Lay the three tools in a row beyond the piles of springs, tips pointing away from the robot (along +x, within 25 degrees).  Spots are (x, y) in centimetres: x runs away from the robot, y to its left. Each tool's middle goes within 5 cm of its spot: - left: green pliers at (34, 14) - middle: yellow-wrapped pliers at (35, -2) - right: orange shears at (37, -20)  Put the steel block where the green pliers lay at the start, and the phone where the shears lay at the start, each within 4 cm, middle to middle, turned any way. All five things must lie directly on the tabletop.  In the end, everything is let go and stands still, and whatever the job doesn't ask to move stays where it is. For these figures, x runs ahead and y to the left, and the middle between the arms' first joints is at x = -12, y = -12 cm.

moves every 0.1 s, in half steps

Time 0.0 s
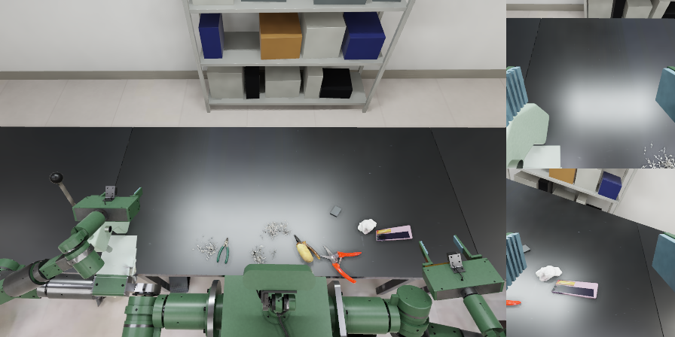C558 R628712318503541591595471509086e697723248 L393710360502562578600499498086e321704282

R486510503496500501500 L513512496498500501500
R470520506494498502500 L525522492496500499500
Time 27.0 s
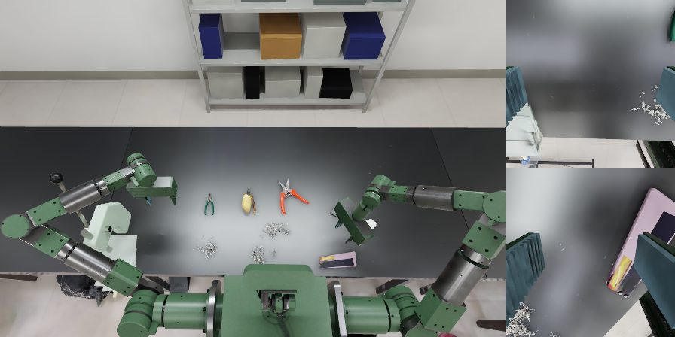C558 R581779350493600497547500412059e639651320 L406759372500600500600500502087e344679318

R510502606492452509493
R511510608492456509500
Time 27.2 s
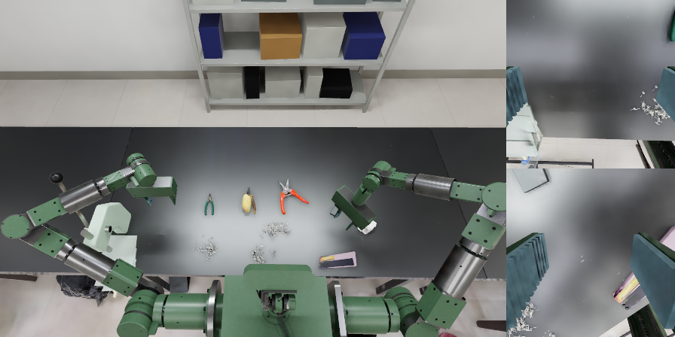C558 R582779362491599493563500422055e644660327 L406759372500600500600500502087e344679318

R509520607492458509500
R507542584494468506500
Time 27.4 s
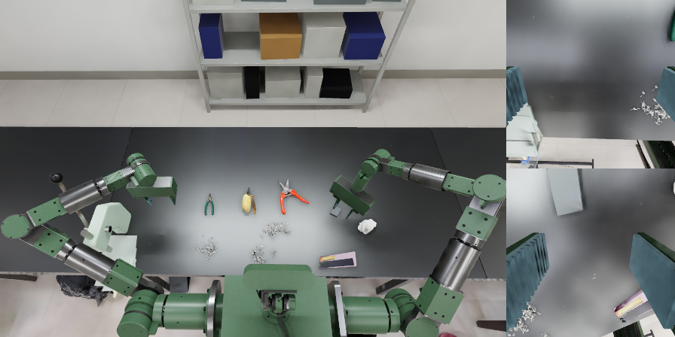C558 R583782373490599489574500433055e645667335 L406759372500600500600500502087e344679318

R505562558495476504500
R501554529496486501500
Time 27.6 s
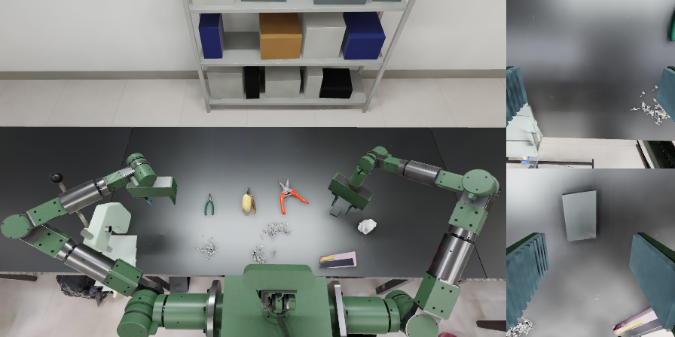C558 R584788378490599487579500438055e645673340 L406759372500600500600500502087e344679318

R501542508
R500522500
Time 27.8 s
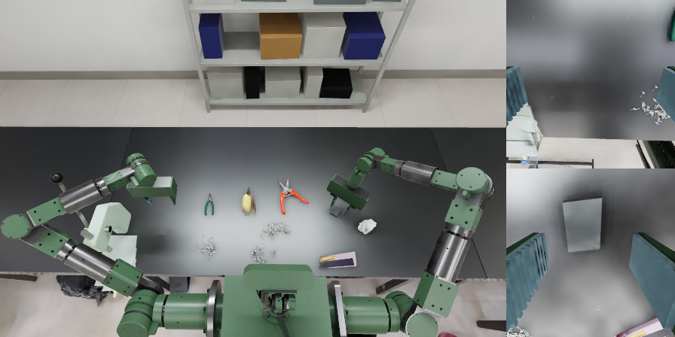C558 R584792378490598486579500439055e644676342 L406759372500600500600500502087e344679318

R498504501
hold
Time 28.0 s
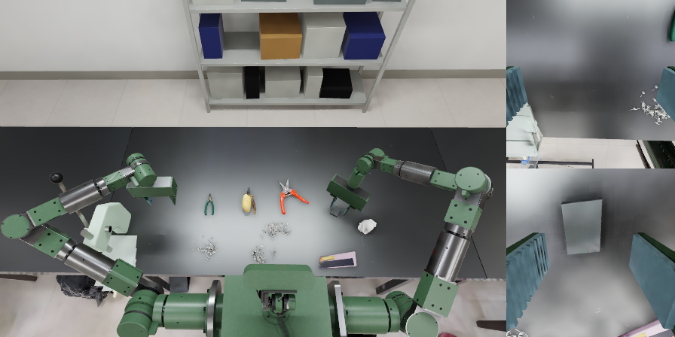C558 R584792378490598486579500439055e644676343 L406759372500600500600500502087e344679318

hold
R496514501
R491526503
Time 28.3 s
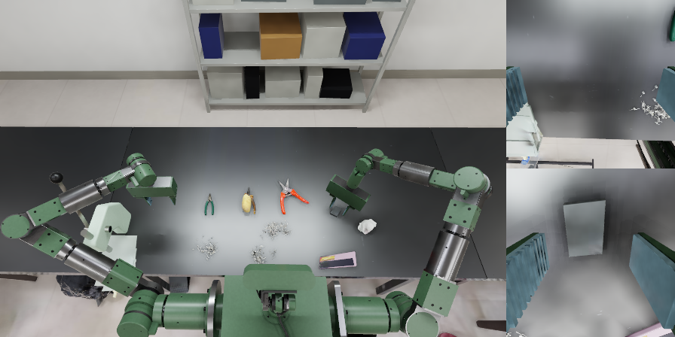C558 R583793378490598486579500439055e644677343 L406759372500600500600500502087e344679318

R494530502
R496528501
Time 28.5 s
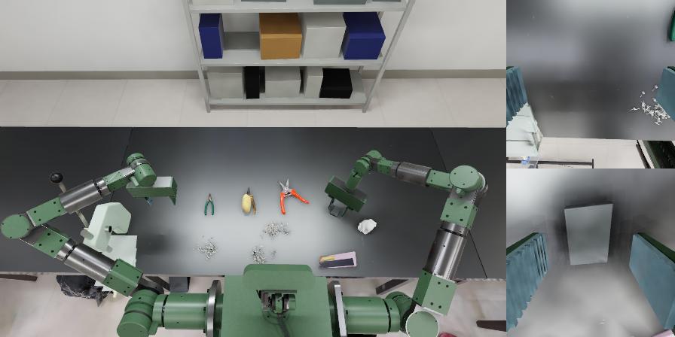C558 R583797379490598486580500439055e643678345 L406759372500600500600500502087e344679318

R499522498
R499516498
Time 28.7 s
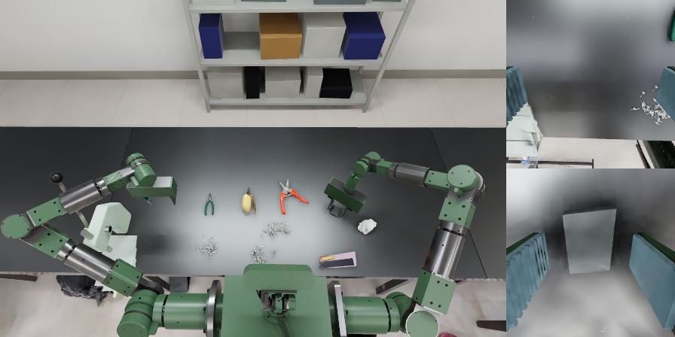C558 R583799379490598486580500439055e642680346 L406759372500600500600500502087e344679318

R500508500500498500460
R498502501501498502460
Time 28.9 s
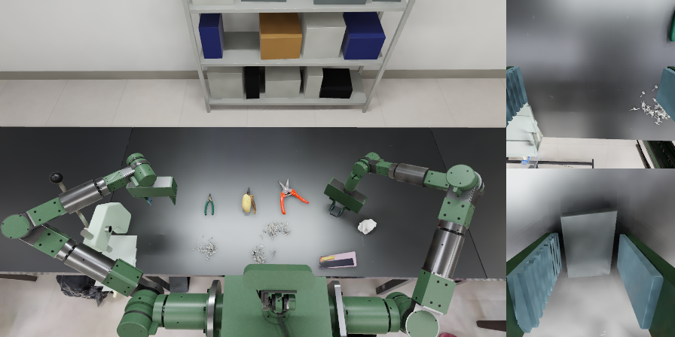C558 R583800379490598486580500440034e642680346 L406759372500600500600500502087e344679318

R500500500501500502462
R500500500500500500472
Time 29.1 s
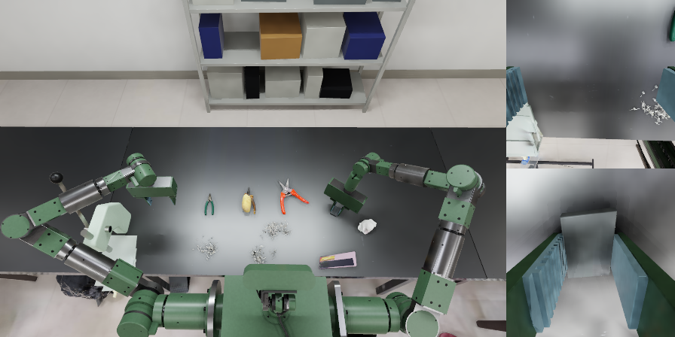C558 R582800379489598486580500440030e643680346 L406759372500600500600500502087e344679318

R500500500500500500472
R500500500500500500472
R500486500
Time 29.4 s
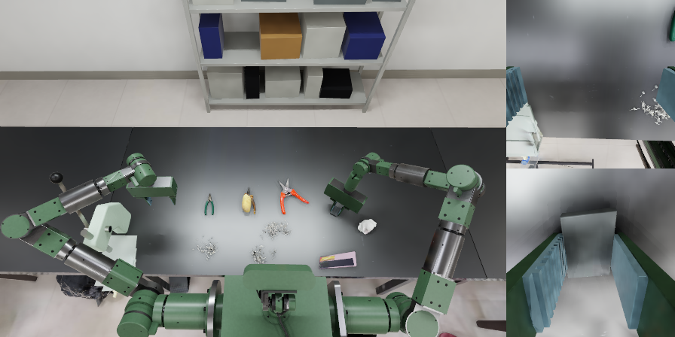C558 R582800379489598486580500440030e643680346 L406759372500600500600500502087e344679318

R498470501
R500450500
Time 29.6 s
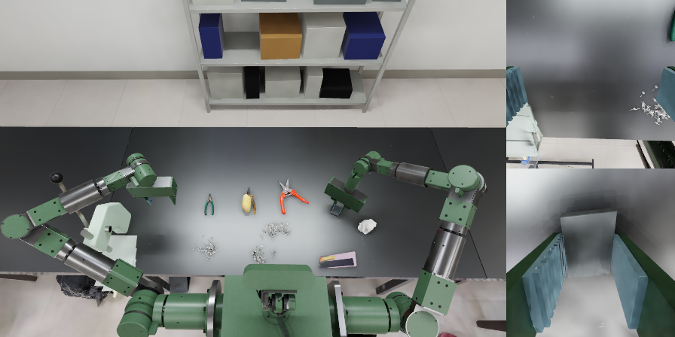C558 R583796379490598486580500440030e643678345 L406759372500600500600500502087e344679318

R500436500
R501444502
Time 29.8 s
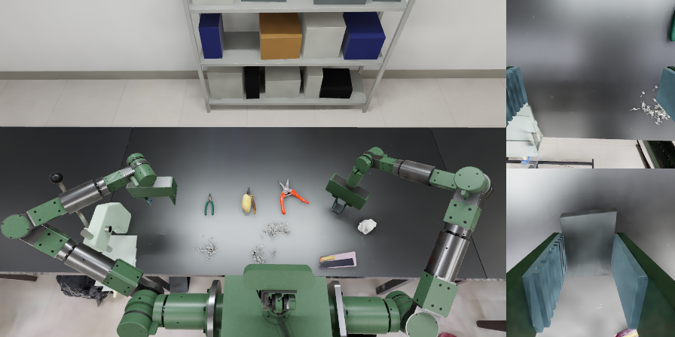C558 R583789379490598486580500440030e643675342 L406759372500600500600500502087e344679318

R500460500
R500480500
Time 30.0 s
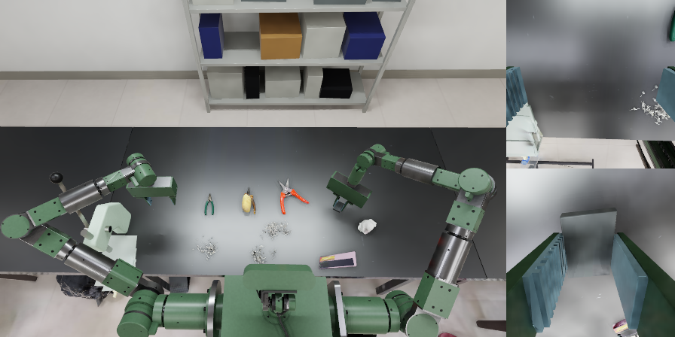C558 R583786378490598486580500440030e644673341 L406759372500600500600500502087e344679318

R498494501
hold
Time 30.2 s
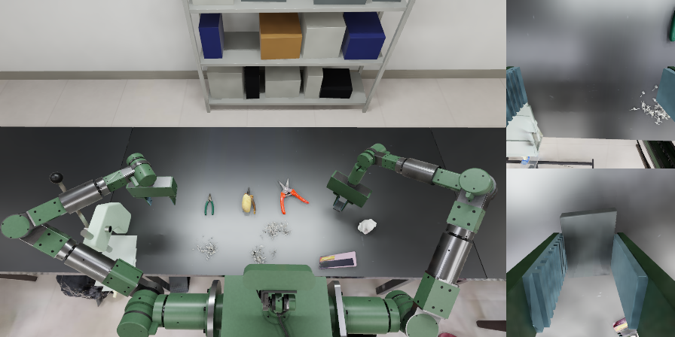C558 R583786379490598486580500440030e643673341 L406759372500600500600500502087e344679318

hold
R485500492
R468500487
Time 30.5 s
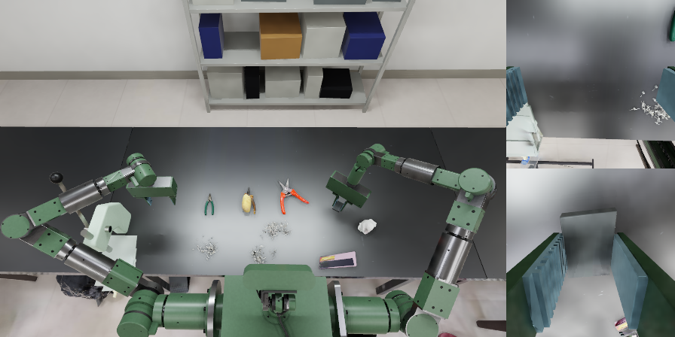C558 R581785378490598486580500440029e642672341 L406759372500600500600500502087e344679318

R437498477
R418498469
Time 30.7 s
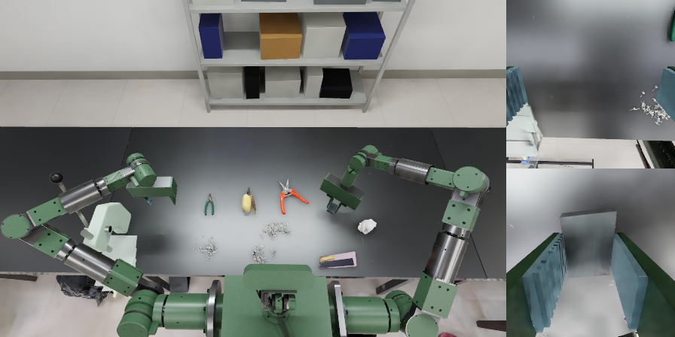C558 R573785375490598486580500439029e637671342 L406759372500600500600500502087e344679318

R396498461
R384498457
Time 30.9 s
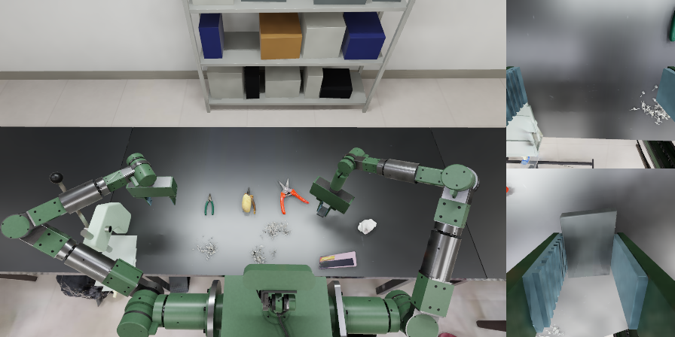C558 R565785372489598486579500439029e632670344 L406759372500600500600500502087e344679318

R380498452
R383498453
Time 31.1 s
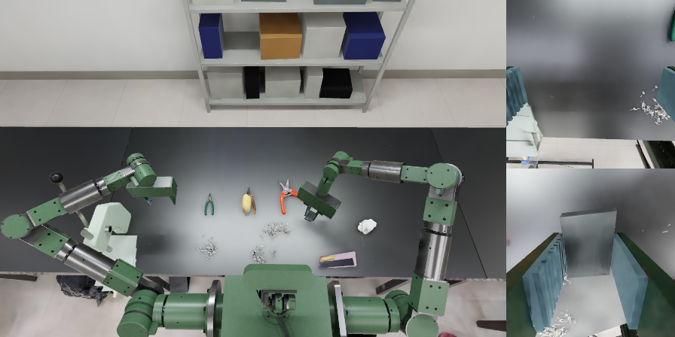C558 R549785366489598486579500439029e619668346 L406759372500600500600500502087e344679318

R381498454
R380498452
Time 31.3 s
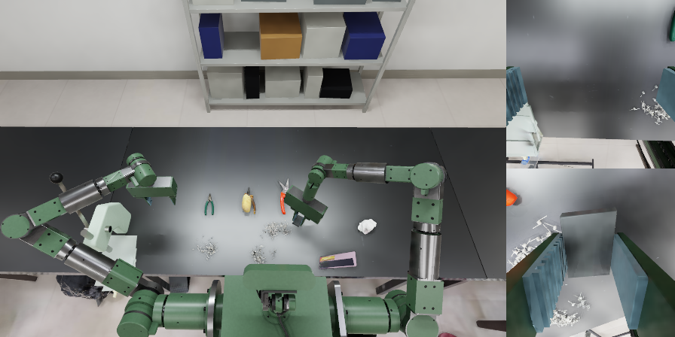C558 R536784361489598486580500439029e608667347 L406759372500600500600500502087e344679318

R380498452
R381500454
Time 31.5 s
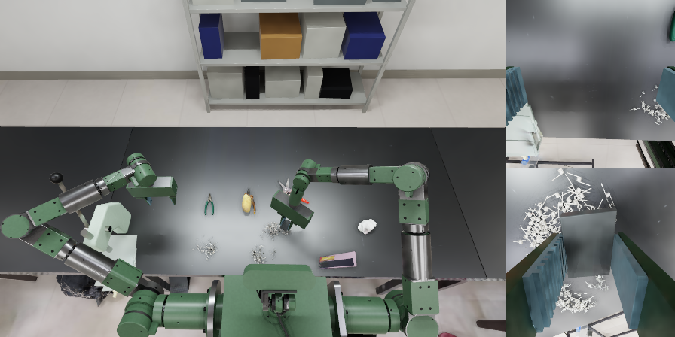C558 R523784356489598486580500439029e597667347 L406759372500600500600500502087e344679318

R381500454
R378498450
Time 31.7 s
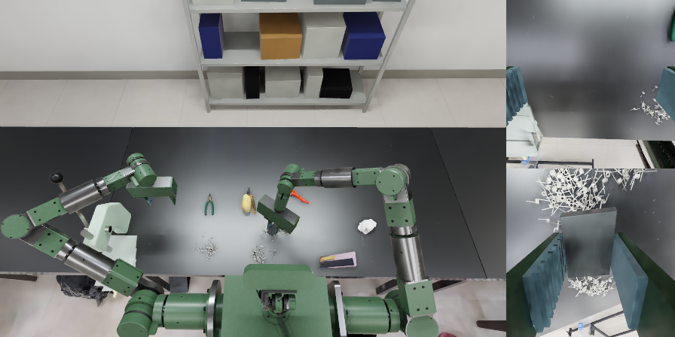C558 R510784351489598486580500439029e586667346 L406759372500600500600500502087e344679318

R380498450
R382500451e408536497
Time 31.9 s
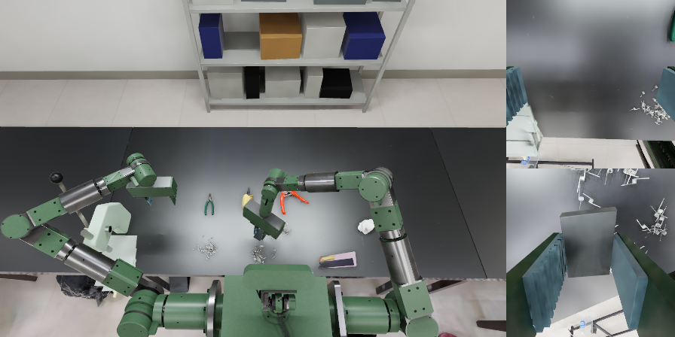C558 R500783348489598486580500440029e577668345 L406759372500600500600500502087e344679318

R380500452e410546496
R380500452
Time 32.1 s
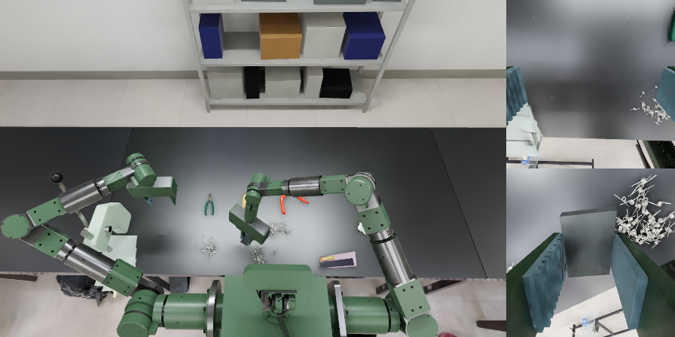C558 R483783342489599486580500439029e565674344 L406759372500600500600500502087e344679318

R390520455
R401542457
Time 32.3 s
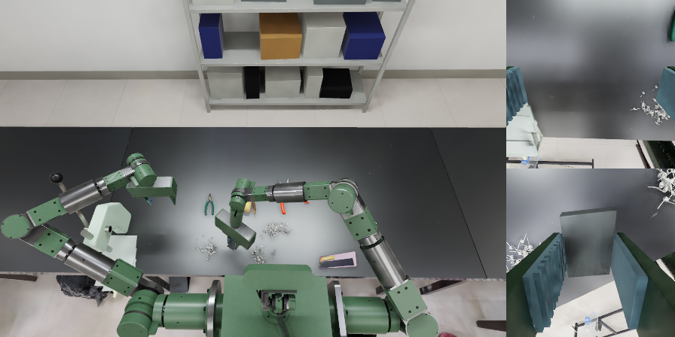C558 R472785337490599487580500440029e556681343 L406759372500600500600500502087e344679318

R440556474e479664575
R472566486e494644557
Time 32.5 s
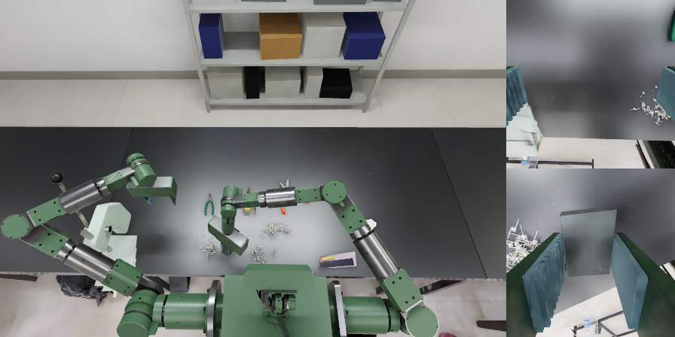C558 R467792335490599487580500440029e554697350 L406759372500600500600500502087e344679318

R489552493
R496536495
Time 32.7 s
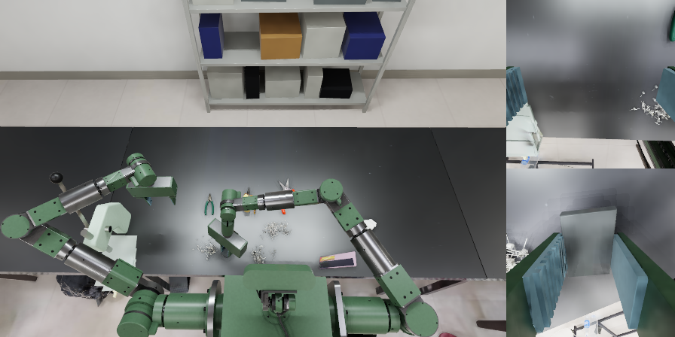C558 R466797335490599486580500440029e554706353 L406759372500600500600500502087e344679318

R499524498
R500518500
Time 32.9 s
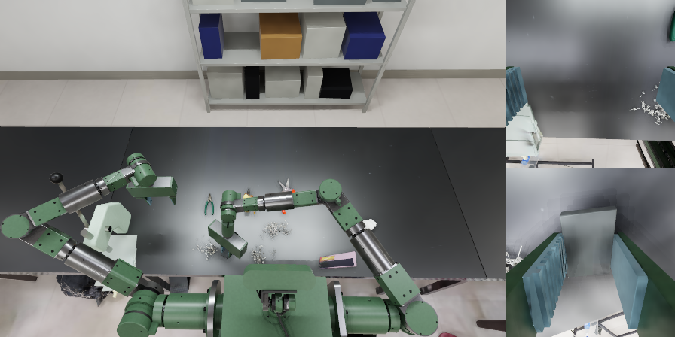C558 R466799334490598486580500440029e554708354 L406759372500600500600500502087e344679318

R500508500500500500520
R499502498500500500520
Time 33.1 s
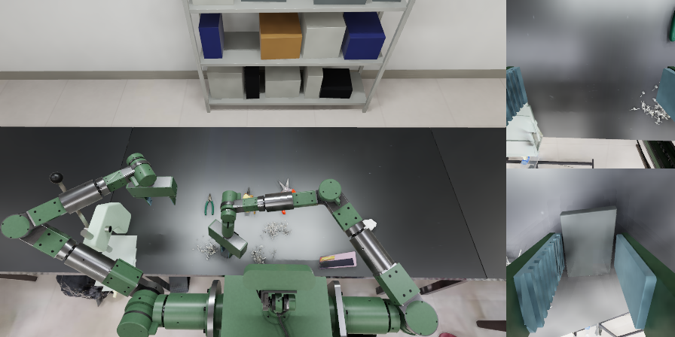C558 R466800335489599487580500440041e554709354 L406759372500600500600500502087e344679318

R500500500500500500514e501516504
Re501514504
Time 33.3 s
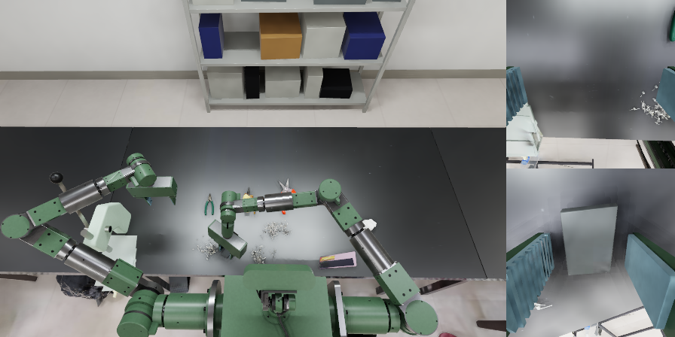C558 R466800335490599487580500440048e554710354 L406759372500600500600500502087e344679318

hold
hold
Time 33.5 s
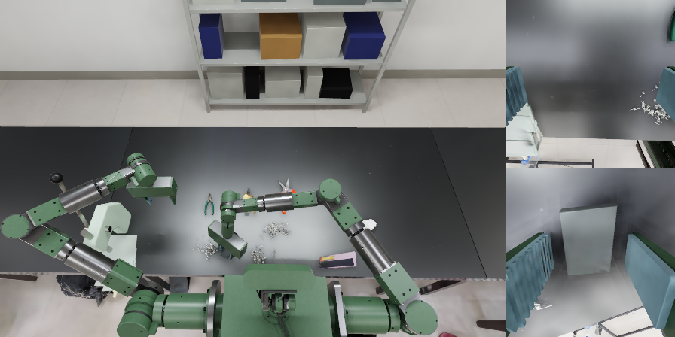C558 R466800334489598486580500440048e554711355 L406759372500600500600500502087e344679318

hold
hold
R500482500
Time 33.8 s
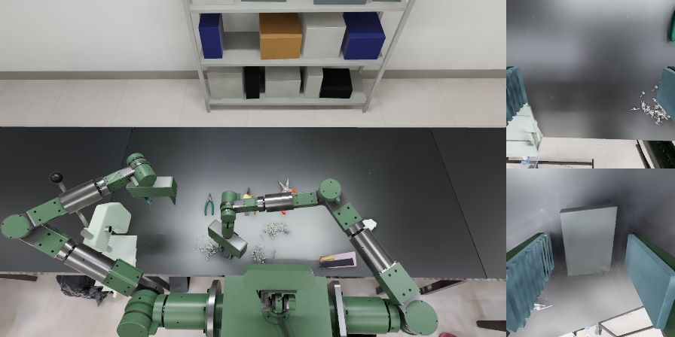C558 R466799334490599486580500440048e554710354 L406759372500600500600500502087e344679318

R500462500
R503432503500500500516
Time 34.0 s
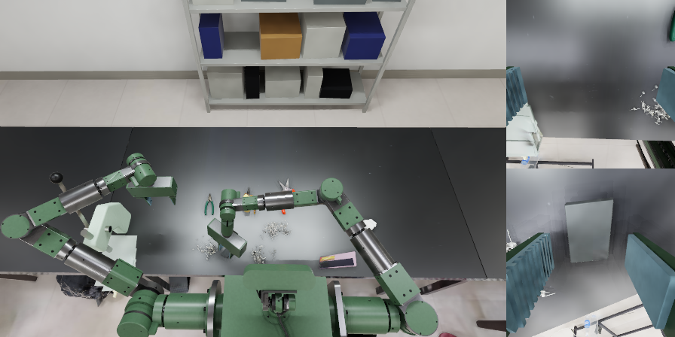C558 R466794334490598486580500440054e555707354 L406759372500600500600500502087e344679318

R508408504500500500516
R519402513500500500526
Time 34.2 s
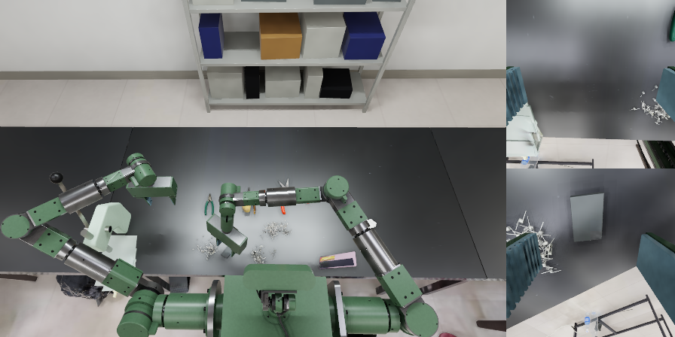C558 R467784335490598486580500440072e557702354 L406759372500600500600500502087e344679318

R530402520500500500521
R527428518502502499507
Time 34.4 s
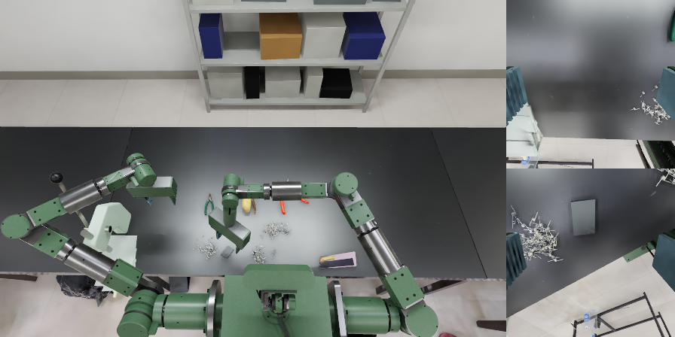C558 R470774337490599486580500440086e560697354 L406759372500600500600500502087e344679318

R519452513
R511476507
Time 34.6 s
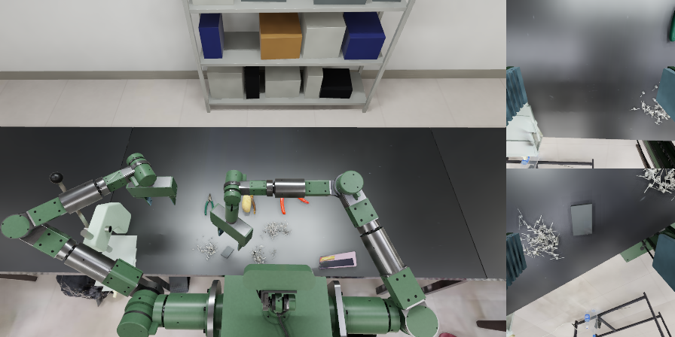C558 R472770338490599487580500440086e562694354 L406759372500600500600500502087e344679318

R503494501
hold
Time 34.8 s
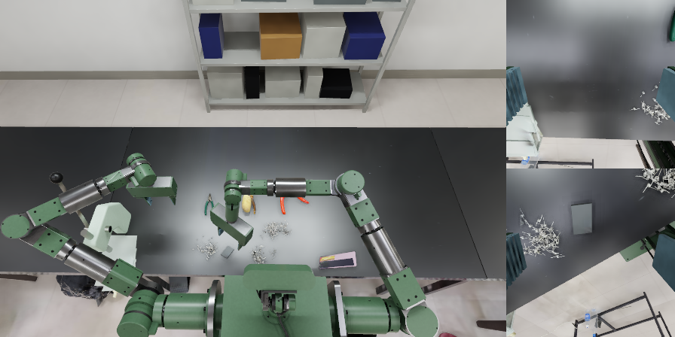C558 R472770338490599487580500440086e562694353 L406759372500600500600500502087e344679318

hold
hold
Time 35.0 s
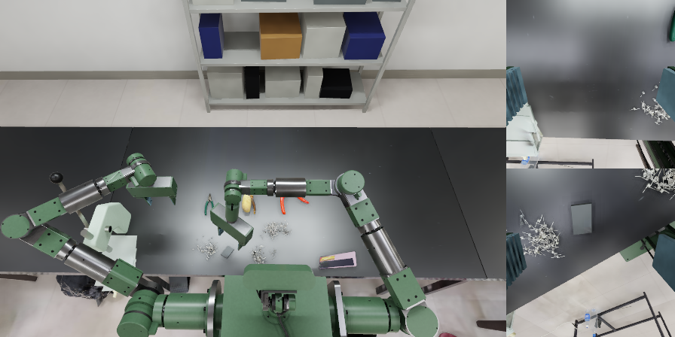C558 R472770338490599487580500440086e562694354 L406759372500600500600500502087e344679318

hold
hold
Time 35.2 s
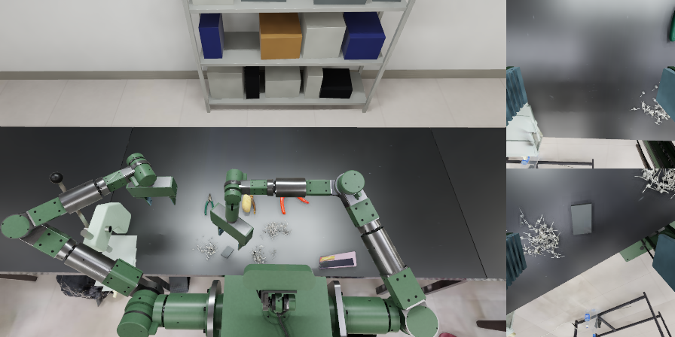C558 R472770338490599487580500440086e562694354 L406759372500600500600500502087e344679318

hold
hold
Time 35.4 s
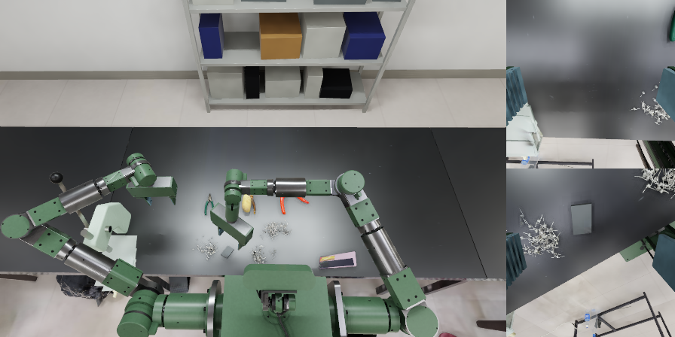C558 R472770338490599487580500440086e562694354 L406759372500600500600500502087e344679318

hold
hold
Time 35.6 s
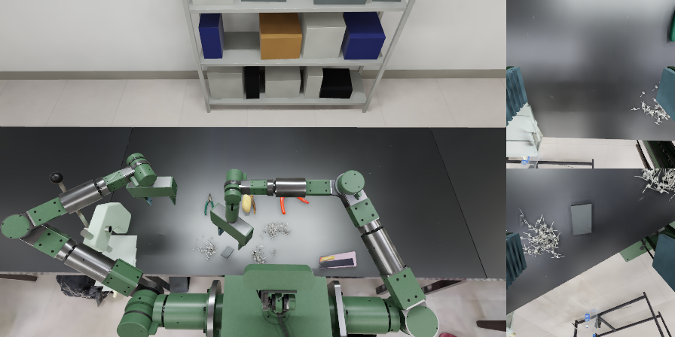C558 R472770338490599487580500440086e562694354 L406759372500600500600500502087e344679318

hold
hold
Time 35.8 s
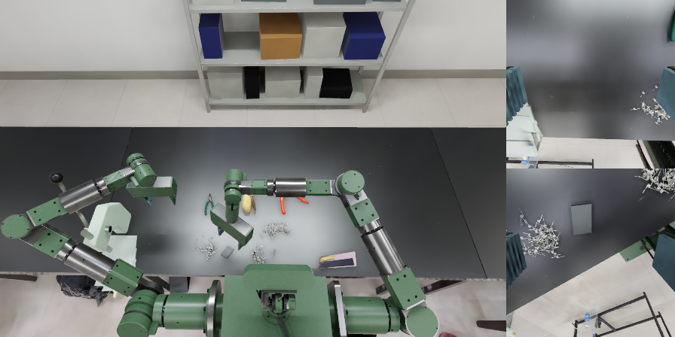C558 R472770338490599487580500440086e562694354 L406759372500600500600500502087e344679318

done
